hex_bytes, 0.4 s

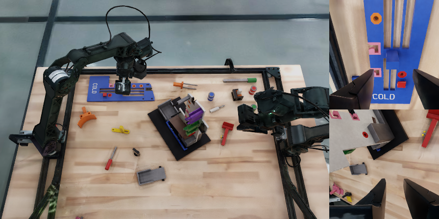R 246 822 321, -58 82 2, 82 58 -3, 19. L -189 960 585, -24 97 3, 1 3 -100, 41. Camera 1041, -1 90 43, 100 1 0

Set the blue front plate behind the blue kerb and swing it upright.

800800800800800800C1B7D880D81E7A97E58127A8
